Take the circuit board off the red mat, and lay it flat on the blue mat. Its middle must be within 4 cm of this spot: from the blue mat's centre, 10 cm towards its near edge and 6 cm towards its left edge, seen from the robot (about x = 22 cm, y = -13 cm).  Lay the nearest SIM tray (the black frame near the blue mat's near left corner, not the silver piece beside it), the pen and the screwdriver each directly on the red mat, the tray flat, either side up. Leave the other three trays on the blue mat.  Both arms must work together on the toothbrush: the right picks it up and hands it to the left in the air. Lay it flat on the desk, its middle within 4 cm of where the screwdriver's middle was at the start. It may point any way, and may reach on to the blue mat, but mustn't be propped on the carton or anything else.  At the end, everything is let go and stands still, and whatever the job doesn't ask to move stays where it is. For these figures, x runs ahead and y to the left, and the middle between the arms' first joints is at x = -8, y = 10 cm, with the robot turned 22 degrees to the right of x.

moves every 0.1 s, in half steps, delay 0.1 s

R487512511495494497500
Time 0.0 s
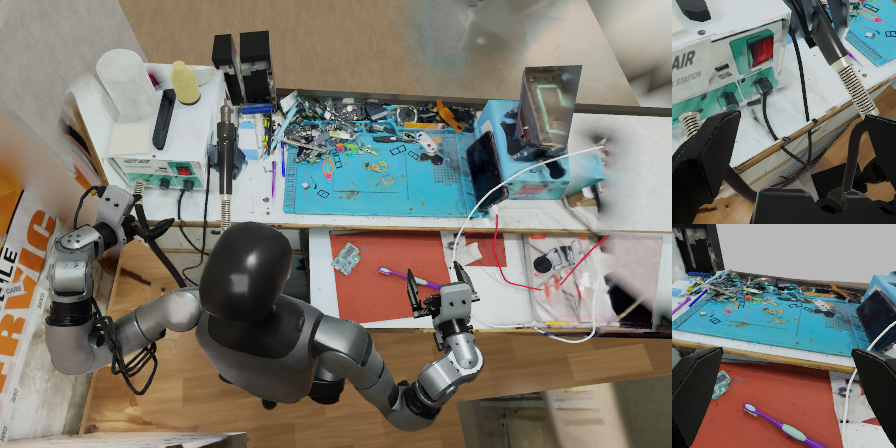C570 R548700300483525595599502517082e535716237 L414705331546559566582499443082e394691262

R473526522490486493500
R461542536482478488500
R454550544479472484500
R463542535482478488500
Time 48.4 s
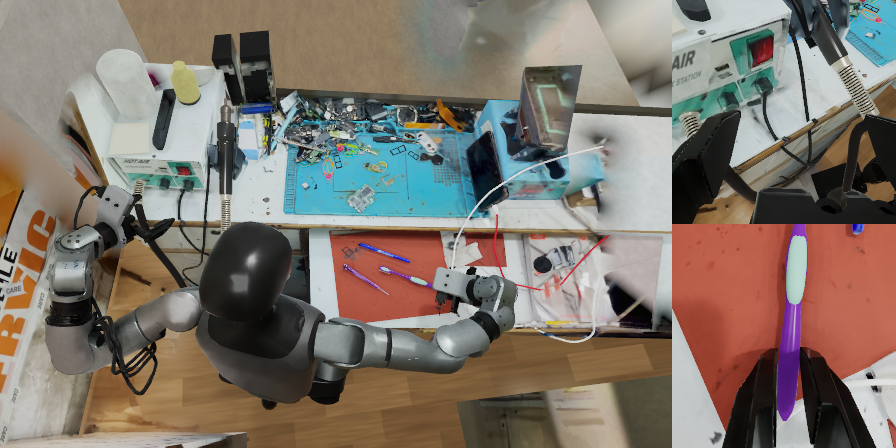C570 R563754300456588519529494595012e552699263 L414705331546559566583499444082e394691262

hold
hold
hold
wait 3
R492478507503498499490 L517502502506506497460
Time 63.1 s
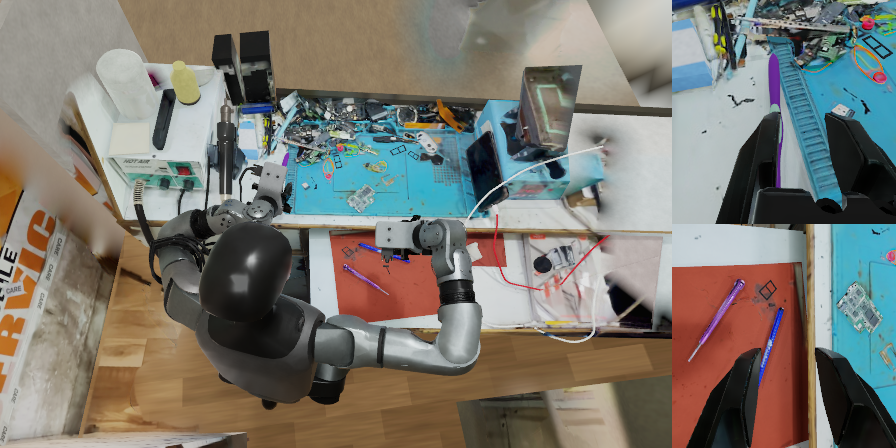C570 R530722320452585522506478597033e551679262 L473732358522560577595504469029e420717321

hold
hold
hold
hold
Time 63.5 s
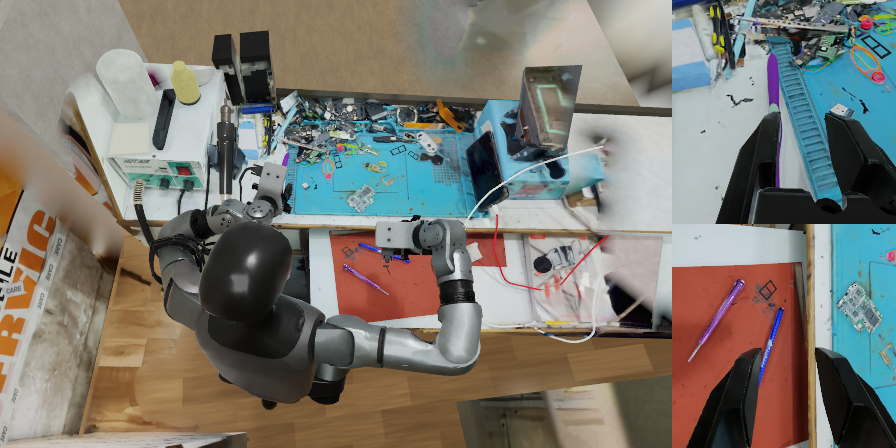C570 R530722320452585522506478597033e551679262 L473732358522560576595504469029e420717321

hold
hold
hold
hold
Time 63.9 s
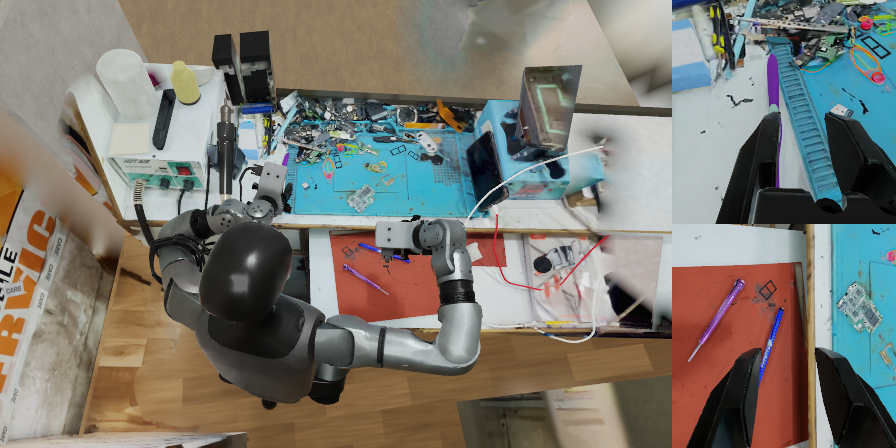C570 R530722320452585522506478597033e551679262 L473732358522560576595504469029e420717321

hold
hold
hold
hold
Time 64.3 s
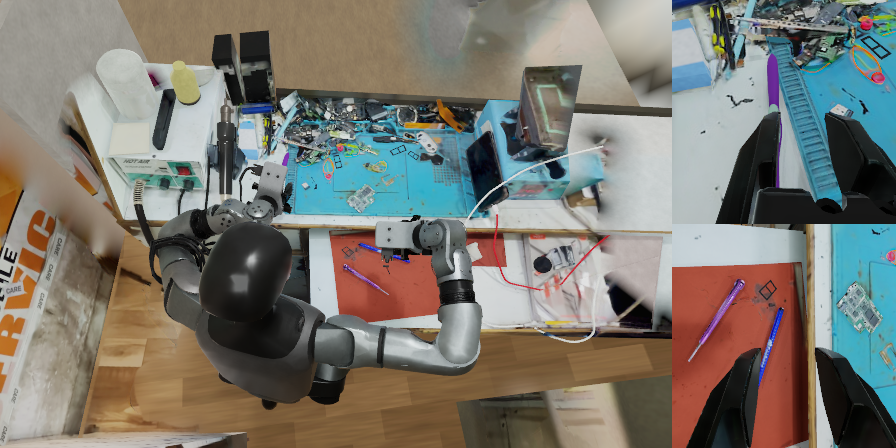C570 R530722320452585522506478597033e551679262 L473732358522560576595504469029e420717321

done
